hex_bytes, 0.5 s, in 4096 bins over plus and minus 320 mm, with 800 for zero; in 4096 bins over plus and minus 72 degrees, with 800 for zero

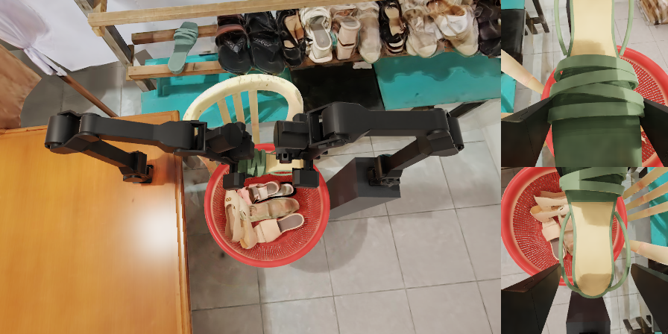R 115 722 228, -19 98 4, 4 -3 100, 71. L -8 779 235, 67 75 -2, -3 -1 -100, 73. Camera 921, -1 96 27, 100 1 0

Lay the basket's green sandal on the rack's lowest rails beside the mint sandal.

8028017FE8008008002D25FB5AD5DE98E7785869BF
